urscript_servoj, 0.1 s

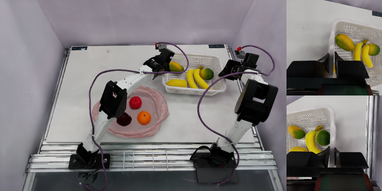R joints -24 109 74 -13 -28 -1, 456 -415 95, 72 20 -66, -5 -94 -34, 14. L joints -42 141 127 -30 -23 -36, 500 -88 112, 76 -17 -63, -4 -98 22, 14. Camera -181 10 958, 51 3 -86, -1 -100 -3
servoj([-0.4151, 1.9030, 1.2864, -0.2316, -0.4941, -0.0124]) # right
rq_move(212) # right
servoj([-0.7386, 2.4594, 2.2251, -0.5164, -0.4017, -0.6277]) # left
rq_move(212) # left

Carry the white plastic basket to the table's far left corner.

servoj([-0.4160, 1.8695, 1.3265, -0.2365, -0.5027, -0.0230]) # right
rq_move(255) # right
servoj([-0.7388, 2.4315, 2.2345, -0.5033, -0.4036, -0.6578]) # left
rq_move(255) # left
